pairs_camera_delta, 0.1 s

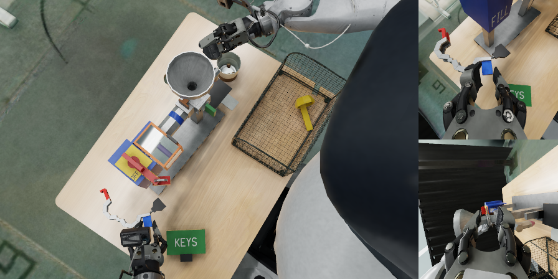R -13 -235 873, -92 35 17, 23 12 97, 34. L -166 236 934, -14 -67 73, 99 -12 8, 23. Camera 1107, 0 -20 -98

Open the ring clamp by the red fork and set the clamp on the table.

R: position x=+0 y=+0 z=+0 grip=+1 | L: position x=+11 y=+0 z=+36 rotation rx=-3.1 ry=+2.0 rz=-3.4 grip=-23
